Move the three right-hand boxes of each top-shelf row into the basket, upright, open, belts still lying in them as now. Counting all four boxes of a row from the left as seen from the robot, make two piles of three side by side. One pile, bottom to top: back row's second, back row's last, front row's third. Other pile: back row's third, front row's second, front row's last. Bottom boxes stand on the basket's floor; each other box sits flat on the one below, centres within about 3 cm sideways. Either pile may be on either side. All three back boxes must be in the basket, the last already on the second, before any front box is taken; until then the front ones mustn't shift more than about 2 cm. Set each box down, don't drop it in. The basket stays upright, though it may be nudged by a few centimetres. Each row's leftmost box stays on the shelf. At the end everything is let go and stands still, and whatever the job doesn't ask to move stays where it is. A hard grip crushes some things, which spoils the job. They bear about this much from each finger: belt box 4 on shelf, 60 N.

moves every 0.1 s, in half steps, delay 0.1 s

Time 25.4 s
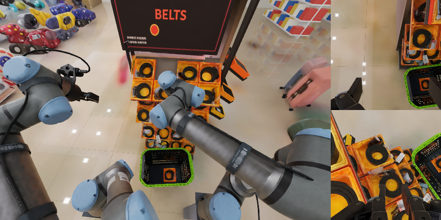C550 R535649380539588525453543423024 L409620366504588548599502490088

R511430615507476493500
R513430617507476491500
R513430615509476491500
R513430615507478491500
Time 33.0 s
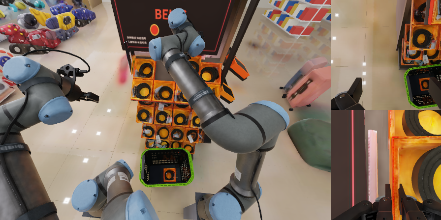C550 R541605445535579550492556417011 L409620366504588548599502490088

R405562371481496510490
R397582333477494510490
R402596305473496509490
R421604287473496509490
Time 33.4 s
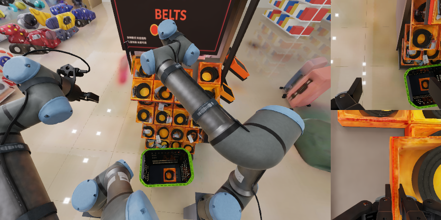C550 R523618417528587539491543410011 L409620366504588548599502490088

R443606283472498505490
R466602292474500503490
R484590319478502498490
R496572358482502498490
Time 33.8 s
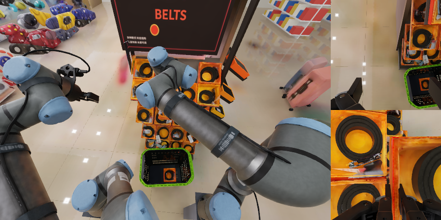C550 R515637380527593525490528404011 L409620366504588548599502490088

R503546411490502499490
R502520462
R501504490
hold
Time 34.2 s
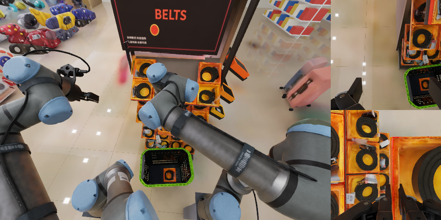C550 R515643369527594520490524403011 L409620366504588548599502490088

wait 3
R490516503498502500490
R467564509494508501490
R437634516490518503490
R417706514486530503490
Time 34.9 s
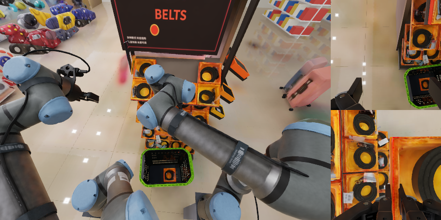C550 R510653370527595516485521403011 L409620366504588548599502490088

R412760505482538502490
R422800486480544500490
R456702484486530499490
R473710469486532497490
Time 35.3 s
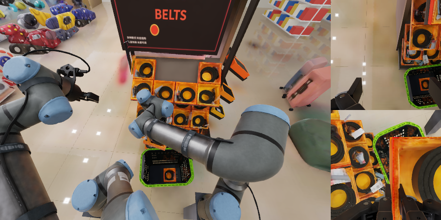C550 R497695370528596501464512407011 L409620366504588548599502490088

R487732451486538497490
R494706454485532495490
R510686441487532495490
R521684432487532493490
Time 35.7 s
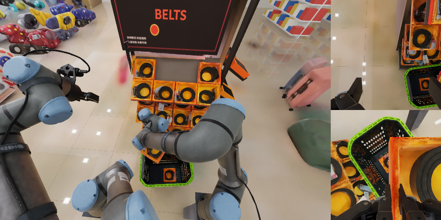C550 R494732362528595487446505416011 L409620366504588548599502490088

R539726406485540491490
R538664420487530493490
R529600445491520495490
R516544474496508496490
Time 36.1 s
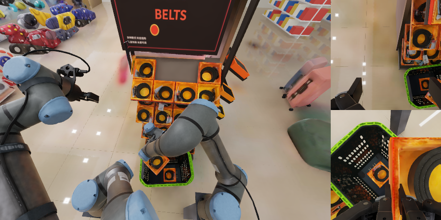C550 R501766347529592473430501429011 L409620366504588548599502490088

R505510493
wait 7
R498510504500502500490
R491534511502508500490
R482574522504518502490
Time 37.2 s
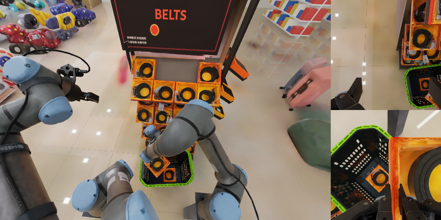C550 R501769347529592472428502430011 L409620366504588548599502490088

R475614529506528501490
R475650533508534501490
R481678532510538501490
R493700527510542501490
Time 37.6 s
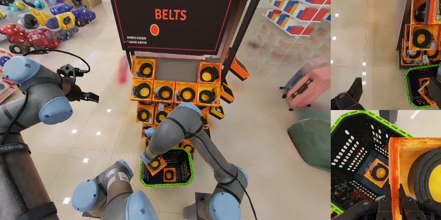C550 R496793353523593472416504446011 L409620366504588548599502490088

R506712518508546501490
R518718504506546501490
R533714491506546501490
R542702478506542501490
